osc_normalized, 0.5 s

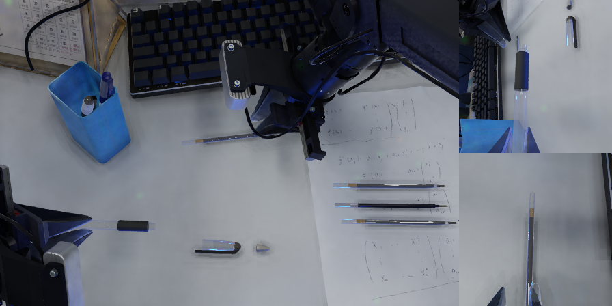R 446 5 41, -4 59 -81, 99 12 5, 17. L 286 188 99, 57 -68 -47, -62 3 -79, 10. Camera -5 0 715, 52 5 -85, 1 -100 -6

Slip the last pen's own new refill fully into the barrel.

[0.006, 0.088, -0.046, 0.000, 0.000, 0.000, 0.59, -0.004, 0.000, -0.003, 0.000, 0.004, 0.000, 1.00]
